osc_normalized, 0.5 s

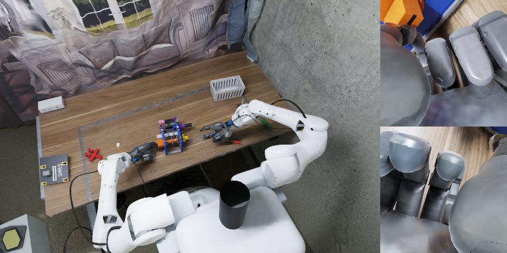R 460 -145 69, 14 97 -18, 20 15 97, 38, tips -52 -141 233, -49 -188 232, -8 -128 156, 13 -124 144, 20 -139 139. L 492 108 62, 2 -100 -8, 26 9 -96, 0, tips -43 167 217, -45 171 217, -16 144 139, 0 148 130, 17 150 127. Camera -195 170 1238, 52 -19 -83, -34 -94 0

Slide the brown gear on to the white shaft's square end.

[-0.042, -0.405, 0.000, -0.277, -0.103, 0.286, 0.15, 0.000, 0.000, 0.000, 0.000, 0.000, 0.000, 0.000, 0.000, 0.000, 0.000, 0.000, 0.000, 0.000, 0.000, 0.000, 0.000, 0.000, 0.000, 0.000, 0.000, 0.000, 1.00, 0.000, 0.000, 0.000, 0.000, 0.000, 0.000, 0.000, 0.000, 0.000, 0.000, 0.000, 0.000, 0.000, 0.000, 0.000]
